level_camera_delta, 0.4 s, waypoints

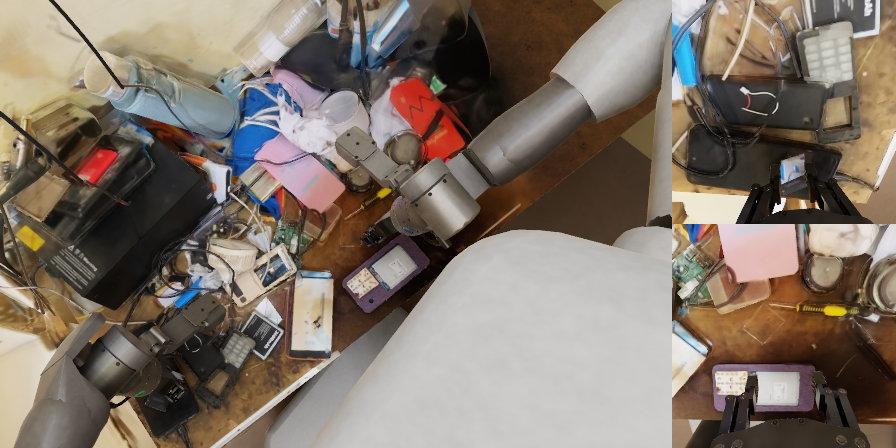R 73 838 269, -17 97 19, 73 0 68, 51. L -254 892 37, 0 100 -1, 75 -1 -66, 23. Camera 940, 0 95 31, 100 0 0

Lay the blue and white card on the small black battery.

R500500500500500500499 L484503478500500501489
